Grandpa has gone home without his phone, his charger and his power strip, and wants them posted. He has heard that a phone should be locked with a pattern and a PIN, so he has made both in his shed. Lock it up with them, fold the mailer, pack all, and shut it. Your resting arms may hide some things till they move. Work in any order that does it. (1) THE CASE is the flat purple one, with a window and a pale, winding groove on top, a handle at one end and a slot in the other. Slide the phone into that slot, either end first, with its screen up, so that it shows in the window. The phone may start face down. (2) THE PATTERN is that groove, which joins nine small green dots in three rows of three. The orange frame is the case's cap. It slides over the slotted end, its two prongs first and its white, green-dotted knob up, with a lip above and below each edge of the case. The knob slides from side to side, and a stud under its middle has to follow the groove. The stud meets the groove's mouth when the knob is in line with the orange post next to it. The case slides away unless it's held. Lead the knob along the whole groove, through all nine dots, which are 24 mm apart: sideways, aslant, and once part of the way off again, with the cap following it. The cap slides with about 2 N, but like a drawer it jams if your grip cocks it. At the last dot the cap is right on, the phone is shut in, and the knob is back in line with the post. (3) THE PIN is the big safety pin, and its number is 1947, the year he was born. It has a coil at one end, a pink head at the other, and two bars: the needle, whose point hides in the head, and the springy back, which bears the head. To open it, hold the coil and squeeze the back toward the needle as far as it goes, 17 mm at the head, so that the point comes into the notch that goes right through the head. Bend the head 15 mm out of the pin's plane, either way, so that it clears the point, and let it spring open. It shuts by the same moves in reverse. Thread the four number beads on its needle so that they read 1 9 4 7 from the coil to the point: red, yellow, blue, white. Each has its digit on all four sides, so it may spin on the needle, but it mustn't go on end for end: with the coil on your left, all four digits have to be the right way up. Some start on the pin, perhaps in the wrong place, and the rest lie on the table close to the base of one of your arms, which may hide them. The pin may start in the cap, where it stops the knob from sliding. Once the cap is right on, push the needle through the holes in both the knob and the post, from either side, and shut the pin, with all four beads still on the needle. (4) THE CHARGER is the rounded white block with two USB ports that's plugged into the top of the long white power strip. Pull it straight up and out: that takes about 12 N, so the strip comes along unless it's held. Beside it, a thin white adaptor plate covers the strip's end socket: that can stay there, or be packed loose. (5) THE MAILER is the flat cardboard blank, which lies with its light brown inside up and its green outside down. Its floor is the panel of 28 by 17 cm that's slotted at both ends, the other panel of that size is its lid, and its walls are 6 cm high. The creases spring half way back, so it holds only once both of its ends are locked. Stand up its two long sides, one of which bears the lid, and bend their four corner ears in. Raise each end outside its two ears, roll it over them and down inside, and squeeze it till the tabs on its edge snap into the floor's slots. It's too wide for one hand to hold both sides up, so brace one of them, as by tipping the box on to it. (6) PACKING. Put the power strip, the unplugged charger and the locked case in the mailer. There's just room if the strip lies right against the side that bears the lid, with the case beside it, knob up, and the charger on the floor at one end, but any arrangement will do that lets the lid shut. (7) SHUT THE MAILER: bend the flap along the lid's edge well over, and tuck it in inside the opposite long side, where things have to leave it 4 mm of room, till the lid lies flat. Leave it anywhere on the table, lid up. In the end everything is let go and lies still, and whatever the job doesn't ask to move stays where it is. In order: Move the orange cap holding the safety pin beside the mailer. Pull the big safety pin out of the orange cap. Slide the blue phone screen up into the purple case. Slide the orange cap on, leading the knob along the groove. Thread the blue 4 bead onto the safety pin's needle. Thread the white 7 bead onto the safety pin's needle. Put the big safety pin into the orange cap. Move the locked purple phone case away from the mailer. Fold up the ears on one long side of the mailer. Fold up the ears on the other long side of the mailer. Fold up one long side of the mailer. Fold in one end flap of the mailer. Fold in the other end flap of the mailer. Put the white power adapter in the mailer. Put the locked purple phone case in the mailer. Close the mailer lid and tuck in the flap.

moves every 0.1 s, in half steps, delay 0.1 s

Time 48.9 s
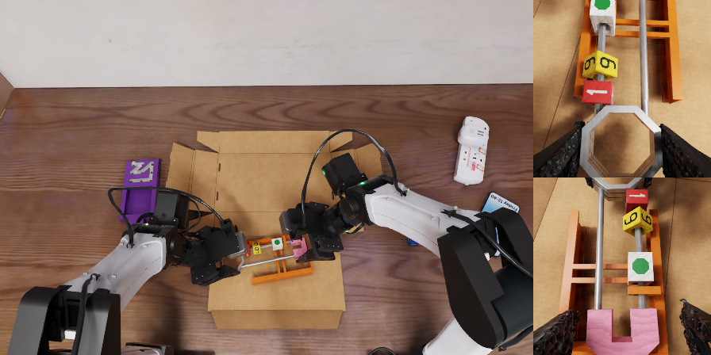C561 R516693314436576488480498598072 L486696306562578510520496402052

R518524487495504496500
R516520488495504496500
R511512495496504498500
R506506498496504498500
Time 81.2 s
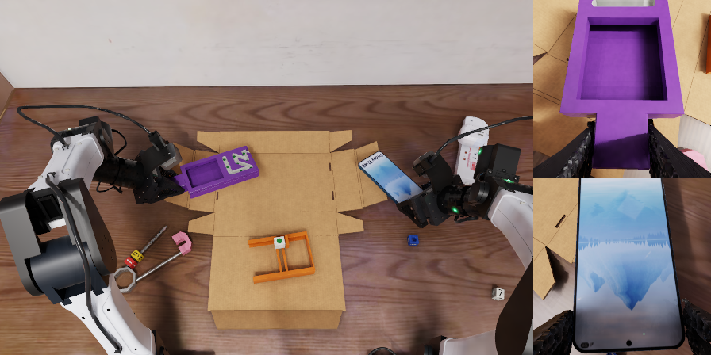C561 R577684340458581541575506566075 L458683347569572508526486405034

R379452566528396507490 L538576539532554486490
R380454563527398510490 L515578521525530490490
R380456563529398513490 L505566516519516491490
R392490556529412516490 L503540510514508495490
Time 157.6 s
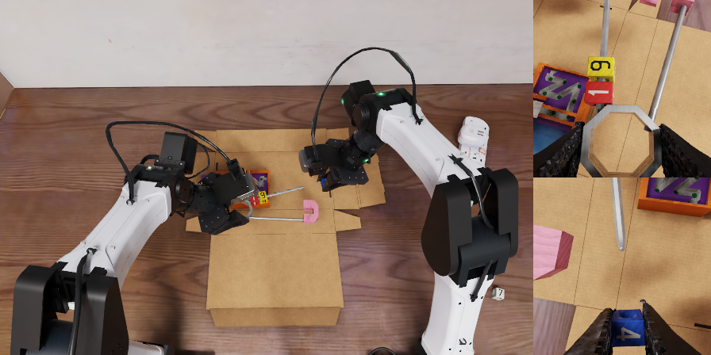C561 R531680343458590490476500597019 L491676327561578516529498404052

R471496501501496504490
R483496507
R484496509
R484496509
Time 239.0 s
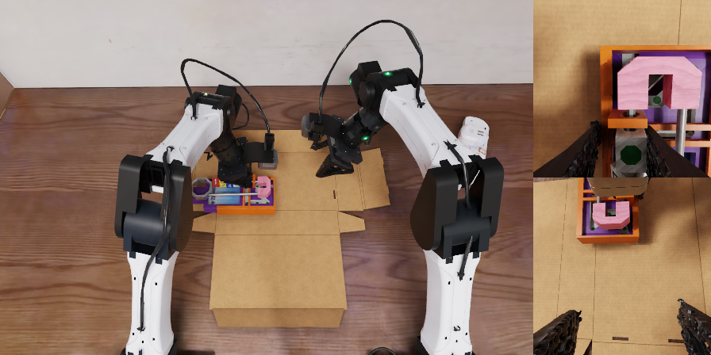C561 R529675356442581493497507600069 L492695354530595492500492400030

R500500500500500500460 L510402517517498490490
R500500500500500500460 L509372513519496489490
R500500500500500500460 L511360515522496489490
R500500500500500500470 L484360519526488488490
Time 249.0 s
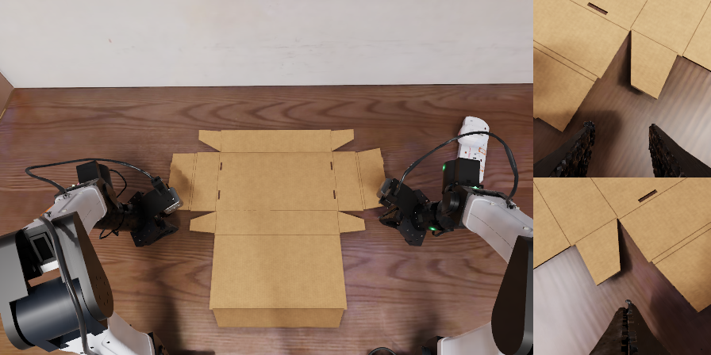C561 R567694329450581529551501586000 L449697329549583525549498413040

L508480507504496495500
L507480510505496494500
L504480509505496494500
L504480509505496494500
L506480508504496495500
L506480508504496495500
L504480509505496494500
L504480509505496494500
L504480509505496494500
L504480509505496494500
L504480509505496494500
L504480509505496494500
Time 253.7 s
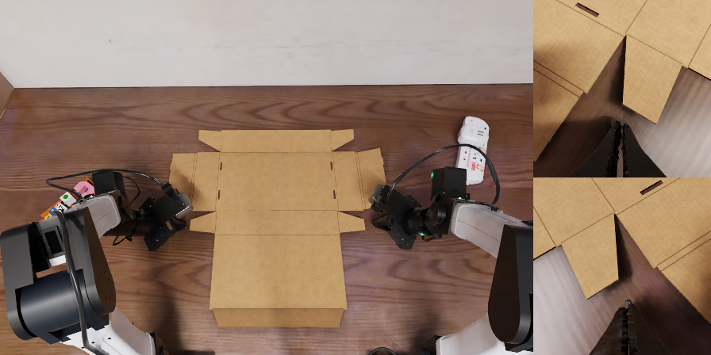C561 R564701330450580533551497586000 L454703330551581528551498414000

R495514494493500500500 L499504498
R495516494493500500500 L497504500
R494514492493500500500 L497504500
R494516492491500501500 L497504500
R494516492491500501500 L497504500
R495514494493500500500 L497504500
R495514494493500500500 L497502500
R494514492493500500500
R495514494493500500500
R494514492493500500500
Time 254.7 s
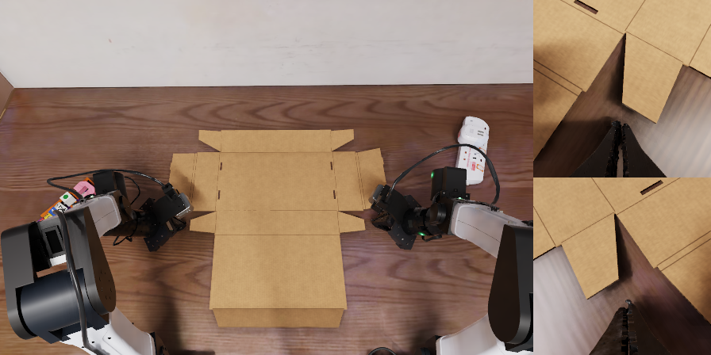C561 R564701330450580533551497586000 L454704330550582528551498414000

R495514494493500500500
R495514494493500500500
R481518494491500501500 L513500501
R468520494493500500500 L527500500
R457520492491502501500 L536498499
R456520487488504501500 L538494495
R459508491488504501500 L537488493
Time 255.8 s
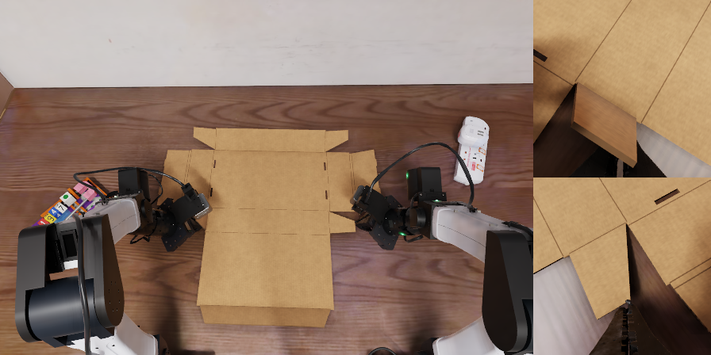C561 R554701330451582531551498586000 L464703329550583525550497413000

R459474495495502504500 L535460504505498496500
R455476496494502505500 L541460502505500494500
R453472497495500506500 L537464500504500495500
R465476503 L526472498
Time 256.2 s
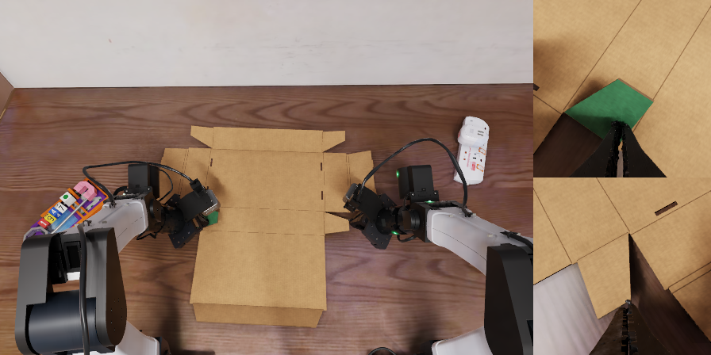C561 R549698329452582530551499586000 L469699330549583526550498413000

R477480509 L513478501
R502468513 L486466501
R521454512 L466450500
R540434518 L447426512508500497500
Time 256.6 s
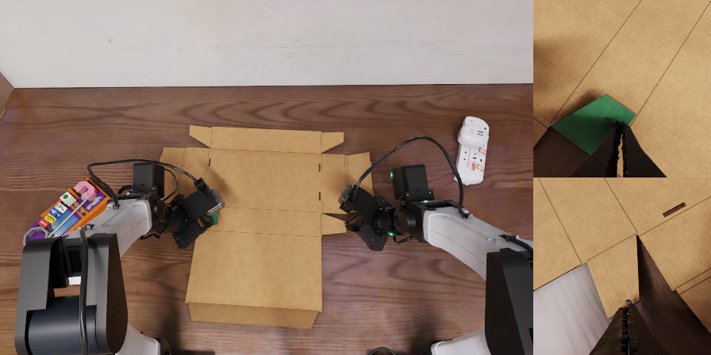C561 R549696326451583526552504585000 L469699326550584521551492414000

R553422526511498502500 L435408530518502497500
R547426547514496502500 L444410558523504498500
R538434569514494502500 L456422579525506497500
R525450566511494505500 L471440573519506496500
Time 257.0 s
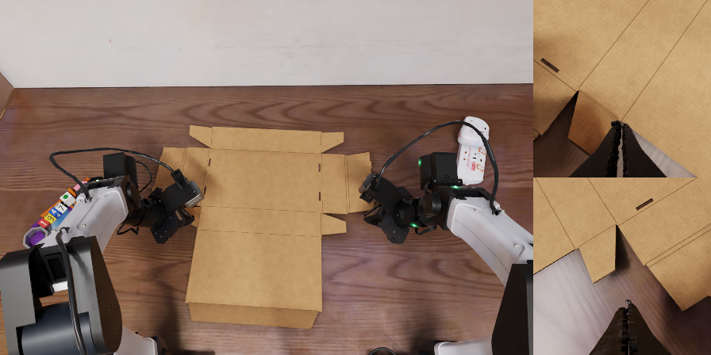C561 R558686331452582530554501584000 L460688332549583526553495415000

R513476572506494505500 L484464573511504495500
R503490579504496505500 L491476579508502494500
R500492592502498506500 L494478594510500493500
R499494567 L498478568508498494500
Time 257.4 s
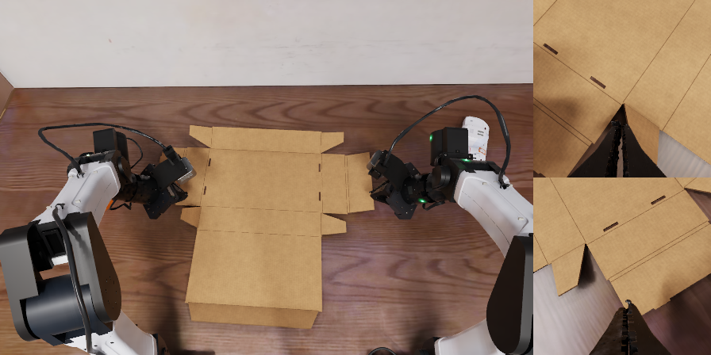C561 R561683343451581532553499584000 L456686344550582528552497415000

R499494567502502506500 L501476569507498492500
R498494576500502507500 L503474579509498491500
R500494592500504507500 L504474594509496491500
R499498567499504506500 L504478564504496492500
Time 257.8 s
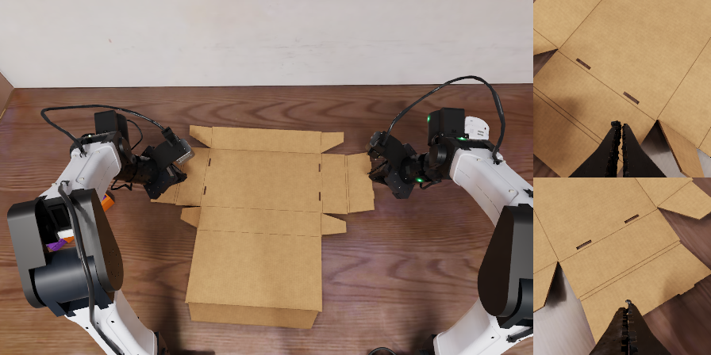C561 R561682355450579534553497585000 L455686356550581530553499415000

R498500566498504507500 L504478566504496492500
R499498577498504507500 L504476576504498492500
R499498594499506508500 L503476592506498491500
R497502567498504507500 L505480565504498492500
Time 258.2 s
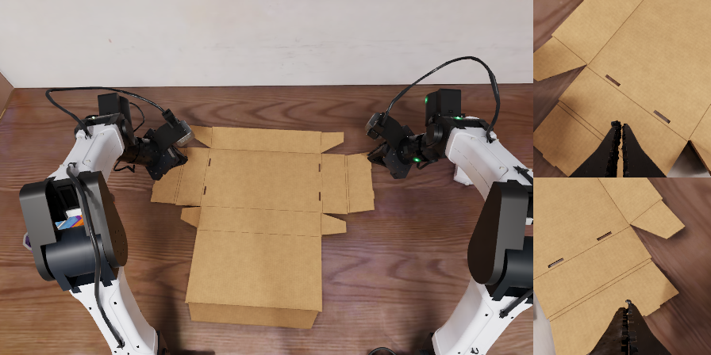C561 R562681367449578536555497584000 L455685368551580532555499416000

R497502564496504508500 L504480564504498492500
R497500574497504510500 L504476574504496492500
R498502593499506508500 L504476591506496491500
R498506566498506507500 L504482564504498492500
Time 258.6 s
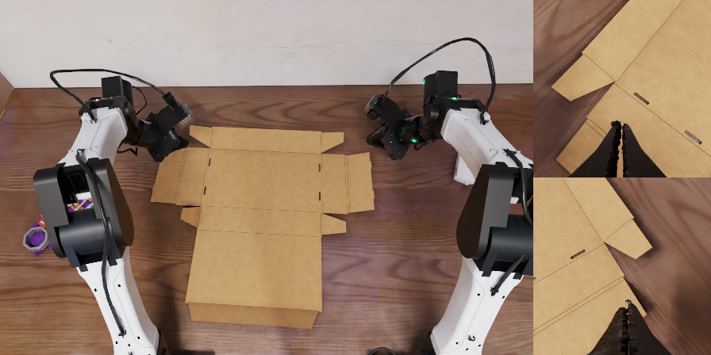C561 R563680378448577537556497583000 L455684379551579534556499417000

R499514563498504507500 L502490560504498492500
R502518563496504508500 L500492562504498492500
R503522569498504507500 L499494567506498491500
R502524553496504508500 L500496552503498490500
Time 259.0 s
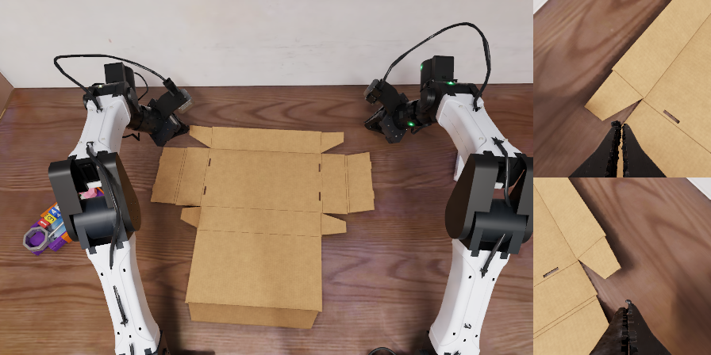C561 R563681389448576539557497582000 L454686389552578535558499418000

R506530532495504506500 L498502531504500492500
R509532519496504505500 L497504517504500495500
R510536510496502505500 L495504511504502495500
R509536509496502505500 L493504510505502494500
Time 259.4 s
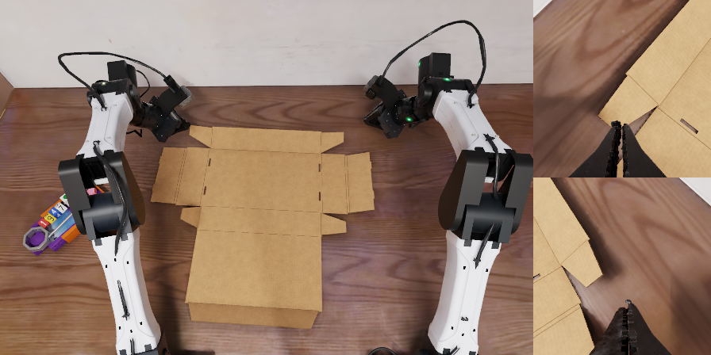C561 R565683392448575540558497581000 L453689392553578535558497419000

R506542505494502505500 L491506511506500495500
R504546502494500505500 L491504511506502495500
R504548502494500505500 L492508503
R504550499494500505500 L491514501
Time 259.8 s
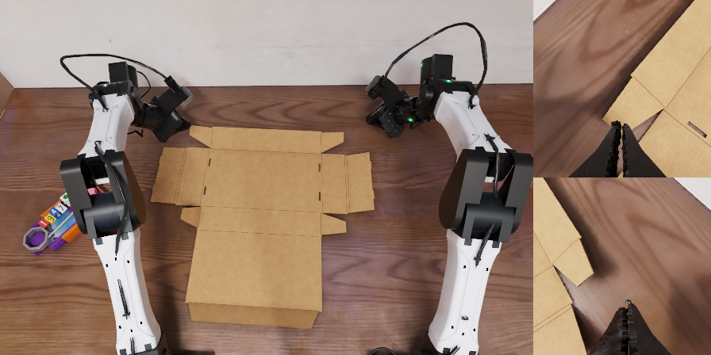C561 R566684393448575541559496581000 L453690393553577536558498418000

R504548495491500504500 L490510503
R501544494491500504500 L490506503
R499540496491500504500 L490500503
R498538494491500504500 L490496503
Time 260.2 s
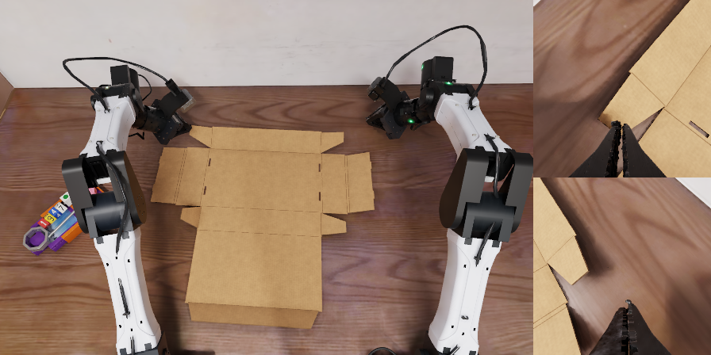C561 R566686394448574541559497581000 L453692393554577535558497418000

R498538494492500503500 L490496503
R498538494492500503500 L490496503
R498536494491500504500 L490496503
R498532497492500503500 L490496503
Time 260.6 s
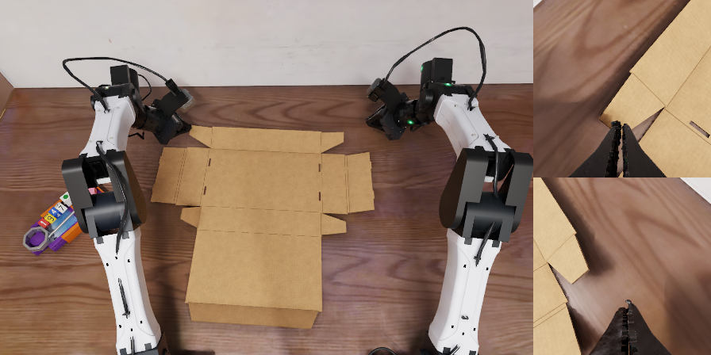C561 R566687393448575541559497581000 L453692393554577535558497418000

R498530497492500503500 L490496503
R498530497492500503500 L490496503
R498530497492500503500 L492498503
R498530497492500503500 L498498504
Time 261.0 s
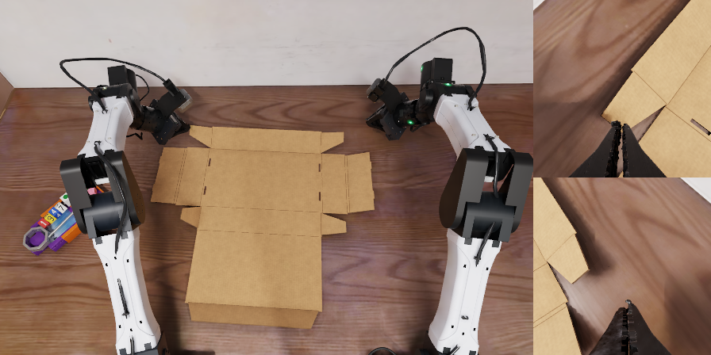C561 R566687393448575541559497581000 L452692393554576535558497418000

R498530497492500503500 L501498504
R499526498495500504500 L501496504
R499514498 L501496504
L501494504
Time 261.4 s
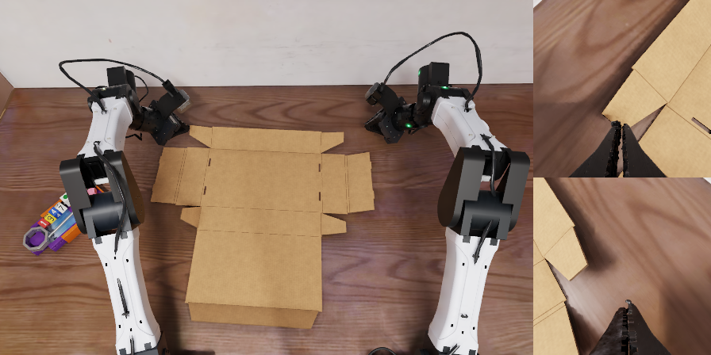C561 R566691393447575539559500581000 L452693393555576535557496418000

L501494504
L501494504
L501494504
L501494504
L501494504
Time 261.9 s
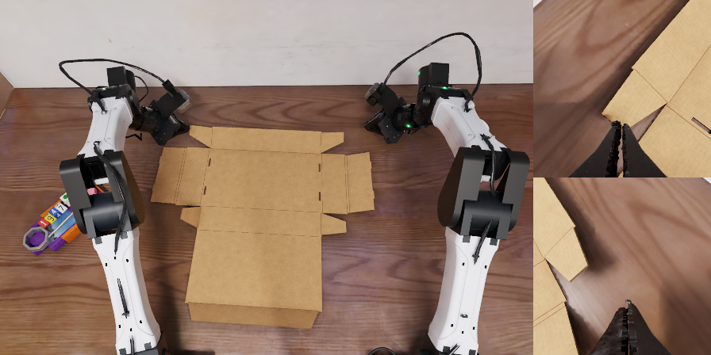C561 R566691393446575539559500581000 L452693393555576535557496418000

L501494504
L501494504
L500494503
L498494504
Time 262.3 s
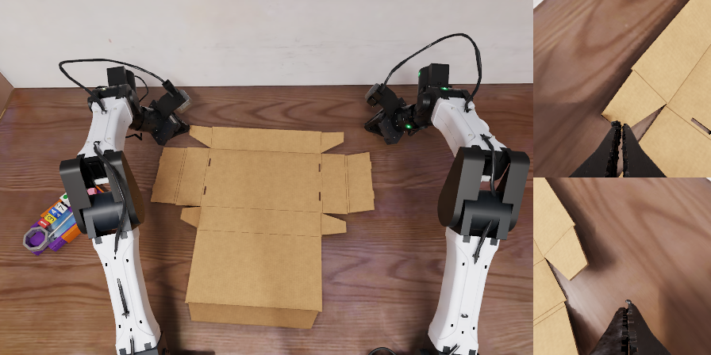C561 R566691393446575539559500581000 L452692393555576535557496418000

L500496503
R482510496500508500500 L480500517503494498500
R465524489500516500500 L462504530505488496500
R470514482494516499500 L464504526504488495500
R463494487496514498500 L475520516499490496500
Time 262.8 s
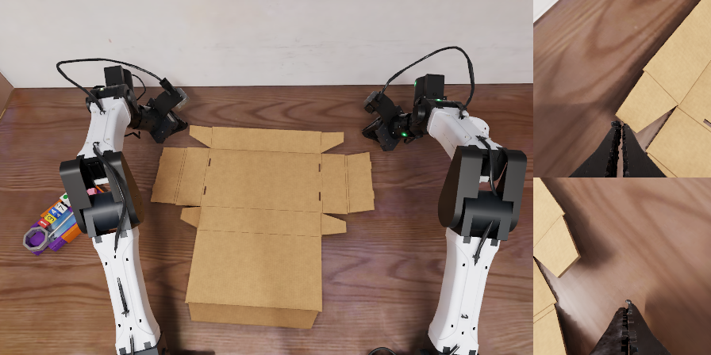C561 R564700390447576539563504578000 L448693396555574539559499419000

R466478500505514496500 L489526513499492496500
R474474502506512495500 L499524508500494497500
R480482500502510496500 L503526500498496497500
R485484503505506496500 L507534490492496496500
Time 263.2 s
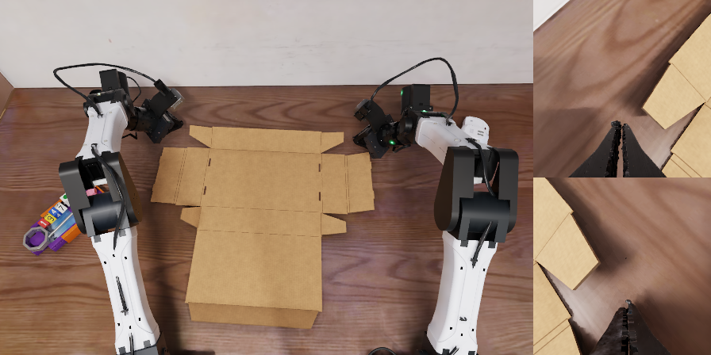C561 R560702389449575542566503575000 L447696399554572543561502420000

R488484507505504496500 L509534489492496496500
R488482507505504496500 L511534487490496497500
R488484507506502495500 L511532487490496497500
R486490505504502495500 L512530489490496497500
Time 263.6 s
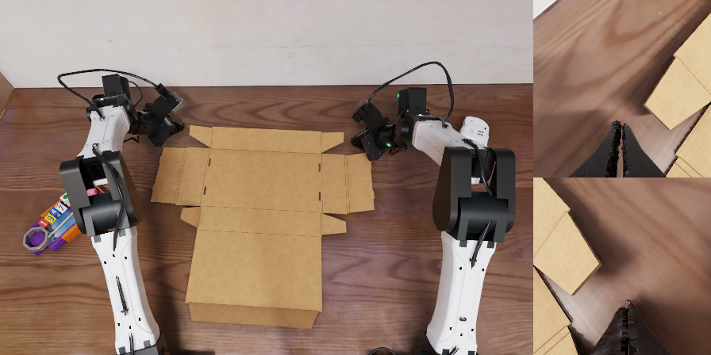C561 R559703390450575543568503573000 L447699399554572543561502421000

R486492505504502495500 L511532487490496497500
R485498503 L511532487490496497500
R487496502 L511530487490498497500
R489496498 L511524487490498497500
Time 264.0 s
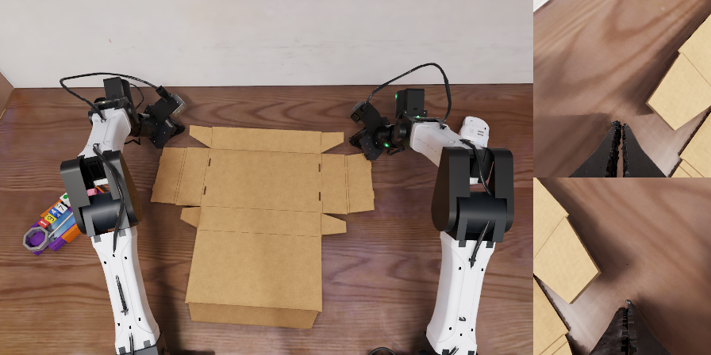C561 R559703391450574545568502573000 L447701399554572544562501421000

R490496497 L511520487492498499500
R490496497 L511518487492498499500
R490496497 L511516487492498499500
R490496497 L510514490492498499500
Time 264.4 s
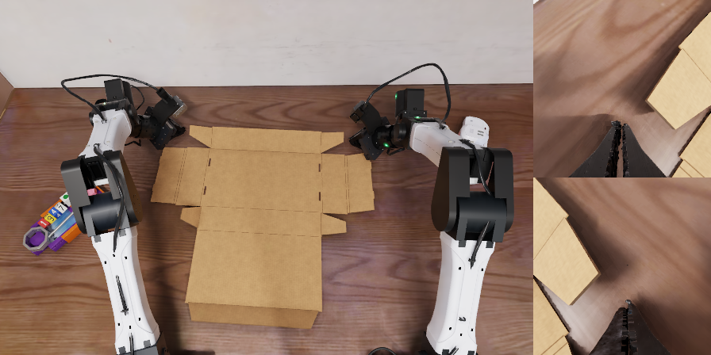C561 R559703391450574545568502573000 L447702399554572543562501421000

R490496497 L510514490492498499500
R492496499 L510514490492498499500
R494496499 L510514490492498499500
L510514490492498499500
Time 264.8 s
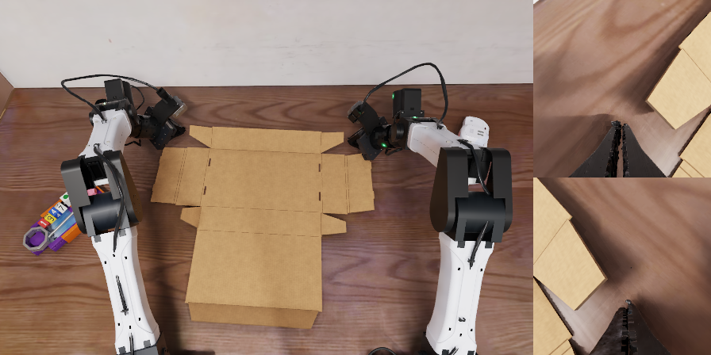C561 R557703390451575545568500573000 L447702399554572543562501421000

L510514490493498498500
L509514491494498499500
L504510492
hold
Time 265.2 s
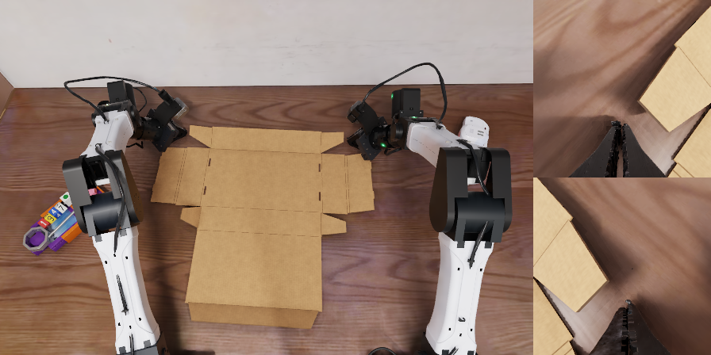C561 R557703390452575545568500573000 L448704398555573541562497422000

hold
hold
hold
hold
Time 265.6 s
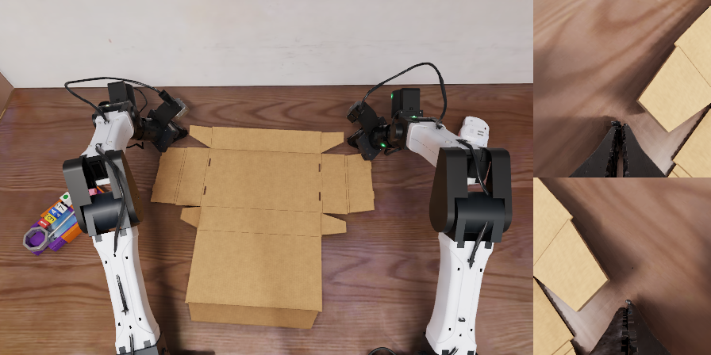C561 R557703390452575545568500573000 L448704398555572542562497422000

hold
hold
hold
hold
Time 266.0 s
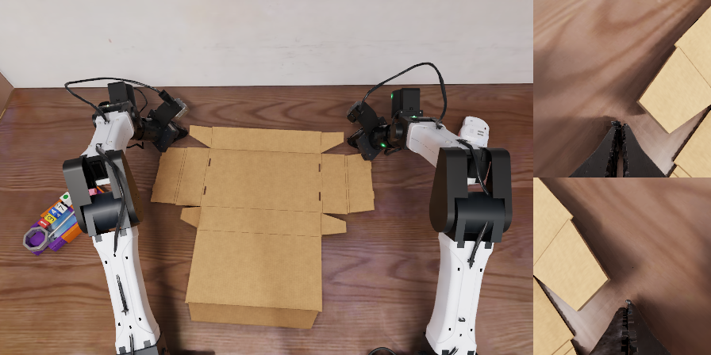C561 R557703390452575545568500573000 L448704398555572542562498422000

hold
hold
hold
R486498501 L513500498
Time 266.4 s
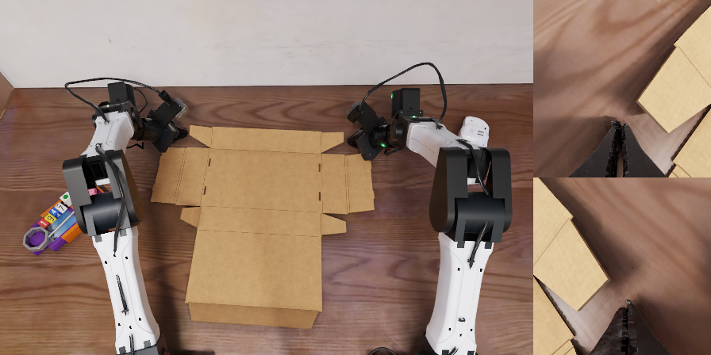C561 R557703390452575545568500573000 L448704398555572542562498422000

R470498500 L526500496
R459494498 L538496495
R452490498 L544492493
R459480498 L541480492
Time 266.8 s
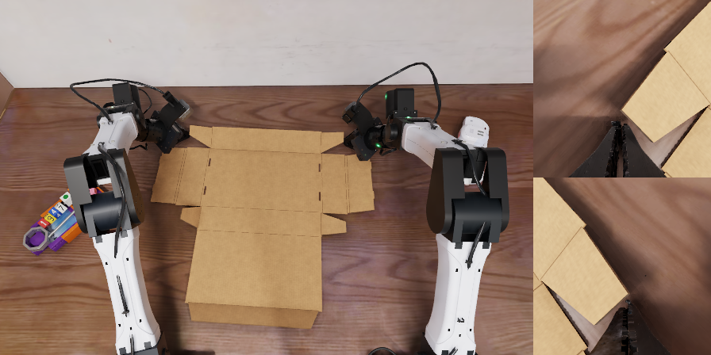C561 R553703389452576544568501573000 L452704396553574542563498423000

R466470498 L540470491
R460464497 L544460493
R458464493 L544452495505504496500
R457470492 L540444501508502497500
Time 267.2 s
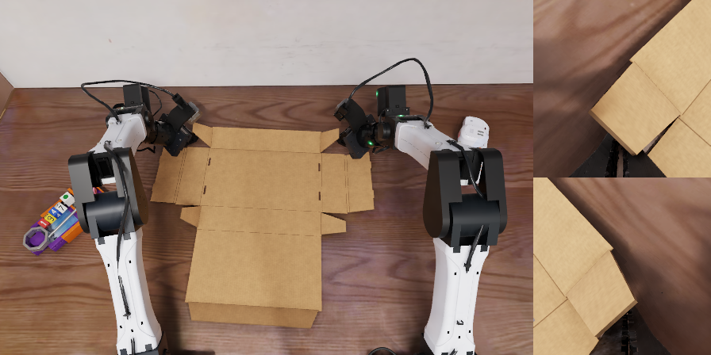C561 R548698389453576545569500573000 L458704393553576538563495423000

R458476493 L538438505510502497500
R459482495 L538436512512502496500
R459484498 L541434515515502497500
R464486499 L536438516515502497500
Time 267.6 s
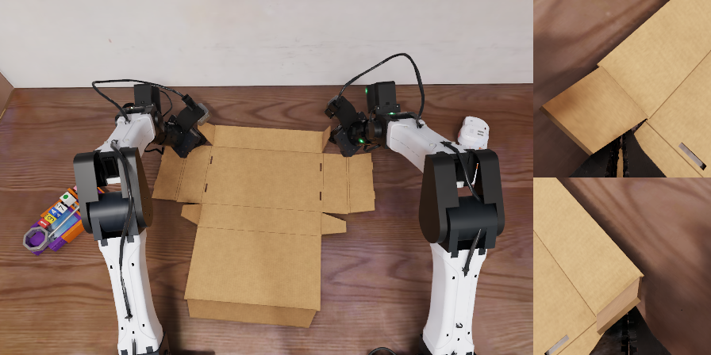C561 R542696388453576545569500573000 L463702391552577537563494423000

R468486501 L529440513514502495500
R484480505 L513438518514502495500
R496476505 L500436520512502493500
R524458510504496502500 L473420527515502494500
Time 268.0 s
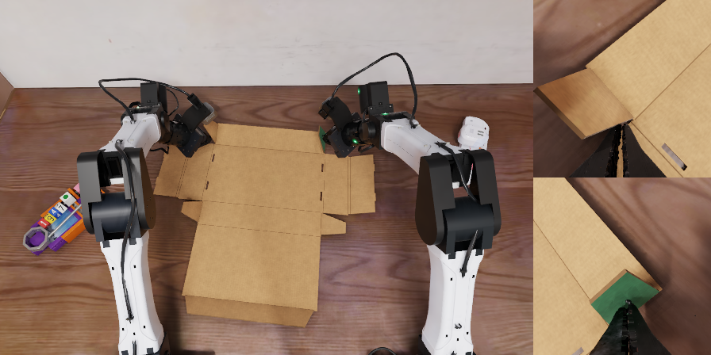C561 R540696386454577543569501572000 L465702390552577536564494423000

R548440515505496504500 L449400535515502494500
R565420525511496505500 L431384548521504495500
R576408533518496504500 L418390550524506495500
R548424529520492503500 L444434538521508495500
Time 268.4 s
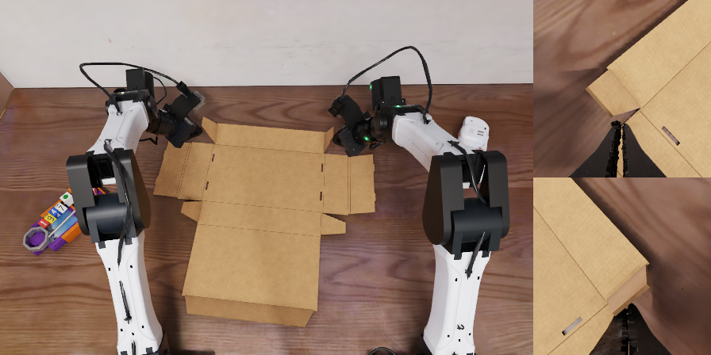C561 R549690385454579540571505570000 L456687392551577538565494424000

R516446525517490503500 L476476525515508494500
R499468518512490503500 L498498514510508493500
R491476514512490503500 L507494512509508491500
R492478516510492503500 L507492512509508491500
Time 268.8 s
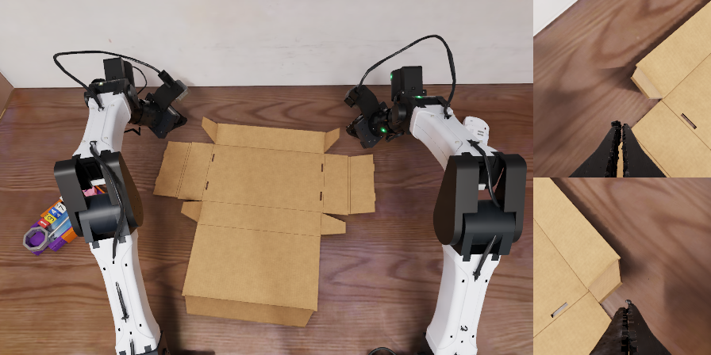C561 R553686387454578543570503571000 L452686394550576540565497424000

R493480515510494503500 L507492512509508491500
R493478515510494503500 L505492514508508494500
R493480515510494503500 L504492512508508494500
R493478515510494503500 L505492514508506494500
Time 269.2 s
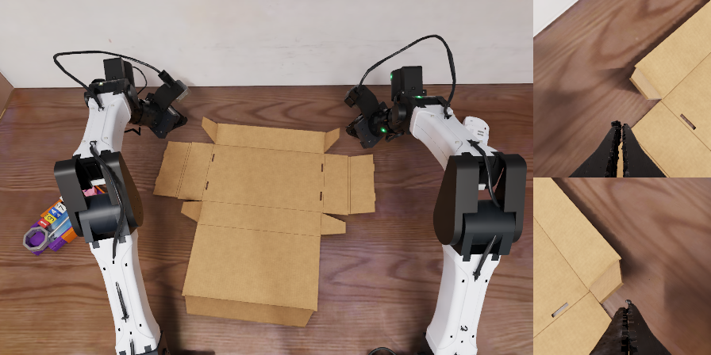C561 R553686387454578543570503571000 L452686394551576540565497424000

R493480515510494503500 L503490515510506493500
R493480515510494503500 L503490515508506494500
R493480515510494503500 L505490514508506494500
R493478515510494503500 L503488515510506493500
R493480515510494503500 L503488515510506493500
R495480516508494501500 L505490514508506494500
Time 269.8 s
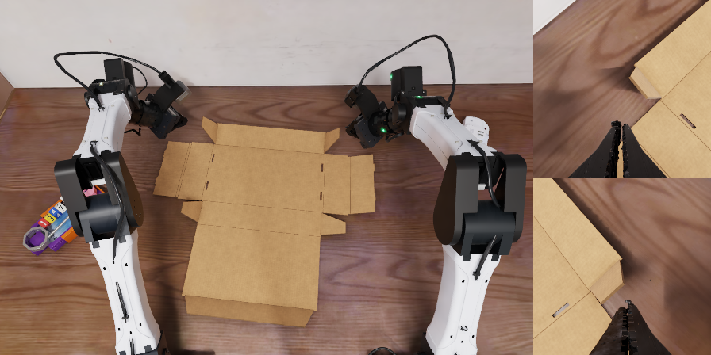C561 R553686387453577542570503572000 L452686394551576540565497424000

R496480515508494501500 L505490514508506494500
R496482515508496501500 L503490515510506493500
R495488511506496501500 L503488515510506493500
R497490510506496501500 L505490514508506494500
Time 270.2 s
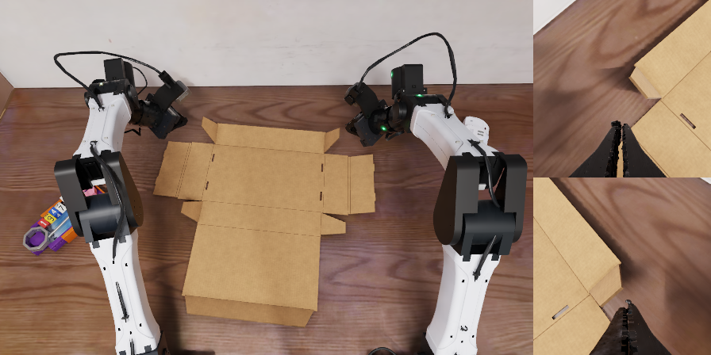C561 R553685387453577543569502572000 L452686394551576540565497424000

R497490510506496501500 L505490514508506494500
R497490510506496501500 L505490514510506493500
R497490510506496501500 L505490514510506493500
R497490510506496501500 L505490514508506494500
R497490510506496501500 L504490512507506492500
R498494507 L504490512507506492500
R498500504 L504490512508506494500
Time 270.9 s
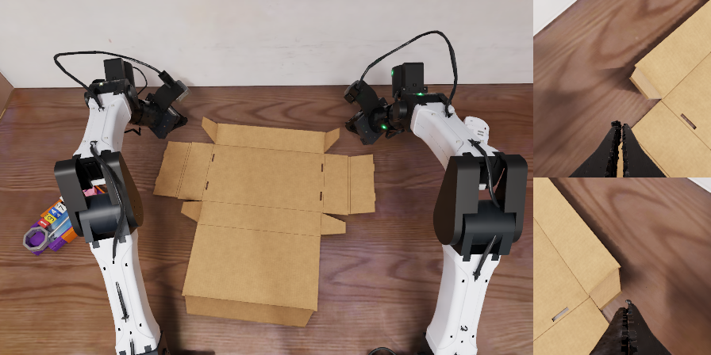C561 R552683388452576544568501573000 L452686394551576540565497424000

L505490514508506494500
R501502504 L505490514508506494500
R501502474 L507490512502500489540
R503504443499498498500 L508492511497494485540
R505508415495496496500 L509492513493488483526
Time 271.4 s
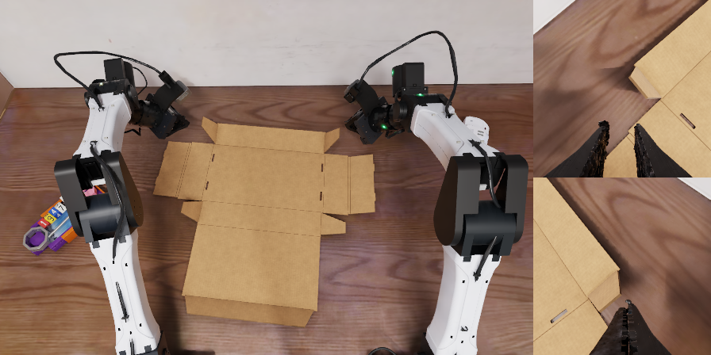C561 R552683385452575545568500573000 L452686393551577539566495425040

R506506409495496496500 L511490515491484481505
R506508406495496496500 L512490513489484481500
R506514406495496496500 L514490512489484481500
R508518405495496496500 L515490514489482481500
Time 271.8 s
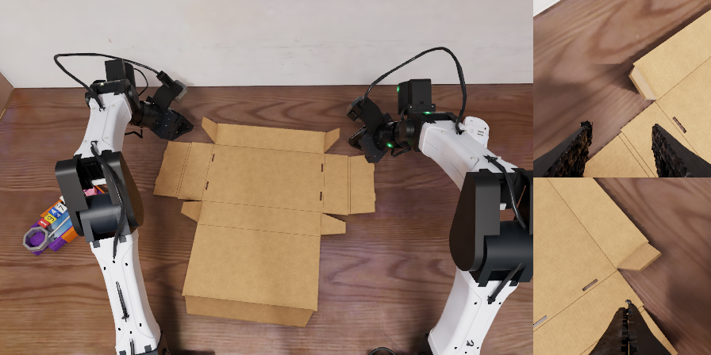C561 R553682371452577543566500575000 L453687393551577538572485432044

R508518405495496496500 L513490515489482481500
R509518407494496495500 L513490515489482481500
R509518407495496496500 L513492515489482481500
R509518404494498495500 L513492515487480479500
